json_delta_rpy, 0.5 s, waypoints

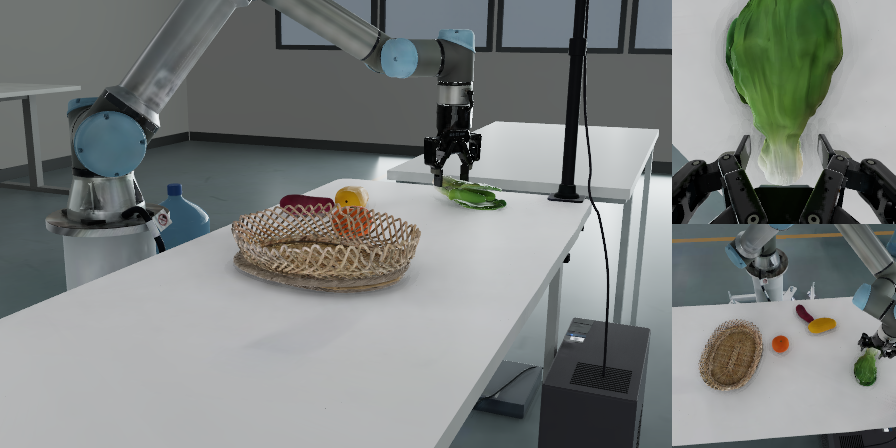R 340 634 40, 0 0 -100, -9 -100 0, 72. Camera 1489 -601 363, -76 61 -24, 62 78 0

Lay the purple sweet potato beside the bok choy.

{"arm": {"position": {"x": -0.6, "y": -3.4, "z": 38.2}, "rotation": {"roll": 0.2, "pitch": -0.3, "yaw": 0.6}, "grip": 0.81}}
